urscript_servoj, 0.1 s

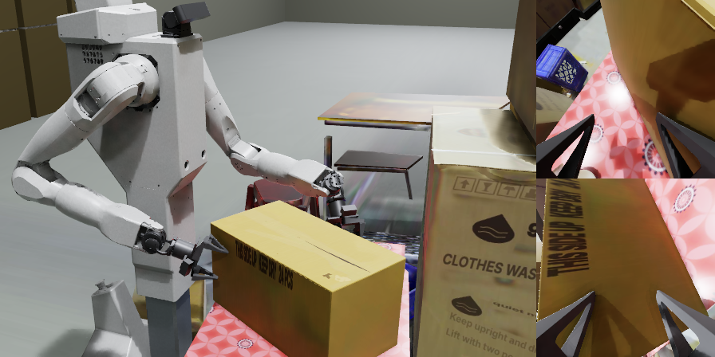R joints 50 -5 0 122 -88 -13 -1, 299 -179 172, 90 25 -36, -34 -12 -93, 89. L joints 20 21 -32 -85 0 42 39, 639 33 191, 39 -55 -73, -82 -57 -1, 89. Camera 976 -1586 1013, -33 88 -34, 94 35 0
servoj([0.8792, -0.0799, -0.0054, 2.1217, -1.5319, -0.2202, -0.0224]) # right
rq_move(2) # right
servoj([0.3564, 0.3702, -0.5647, -1.4878, -0.0037, 0.7413, 0.6852]) # left
rq_move(3) # left

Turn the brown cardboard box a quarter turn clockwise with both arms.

servoj([0.8788, -0.1029, 0.0446, 2.1219, -1.5064, -0.2588, -0.0162]) # right
servoj([0.4581, 0.3429, -0.6486, -1.3923, -0.0214, 0.6848, 0.7716]) # left
rq_move(2) # left
